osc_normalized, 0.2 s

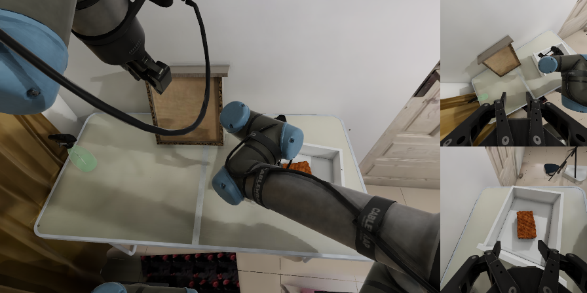R 462 -122 152, 21 -46 -86, -97 -18 -14, 84. L 359 169 559, 39 0 -92, -49 -85 -21, 50. Camera 5 -1 853, 57 8 -82, 5 -100 -7

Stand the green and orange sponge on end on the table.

[-0.058, -0.119, -0.063, -0.046, 0.091, -0.020, -0.97, 0.000, 0.000, 0.000, 0.000, 0.000, 0.000, -0.14]
